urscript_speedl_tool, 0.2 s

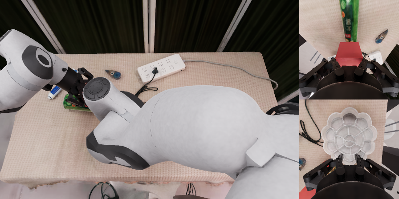R -130 749 219, 0 100 1, -10 1 -99, 43. L -224 682 320, 49 87 -10, 19 0 98, 66. Camera 844, 0 91 40, 100 0 0

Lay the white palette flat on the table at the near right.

speedl(in_tool([0.001, 0.002, 0.003, 0.00, 0.00, 0.00]), a=5) # right
rq_move(248) # right
speedl(in_tool([0.000, 0.000, 0.000, 0.00, 0.00, 0.00]), a=5) # left
rq_move(178) # left
